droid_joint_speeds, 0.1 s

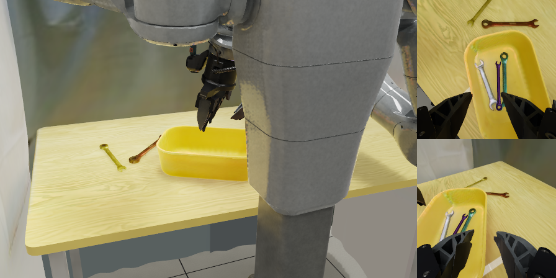R joints -100 -72 89 -124 -14 45 69, 347 -53 105, 33 73 -60, 87 -48 -11, 35. L joints -7 -64 16 -128 -169 -59 89, 260 60 134, 17 19 -97, 72 -69 -1, 44. Camera -568 368 482, 86 -32 -40, -35 -94 0

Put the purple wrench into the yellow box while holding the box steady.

[0.02, 0.04, 0.03, -0.05, 0.02, 0.08, 0.06, 0.54, -0.10, 0.03, 0.00, -0.05, -0.15, 0.00, 0.00, 0.36]
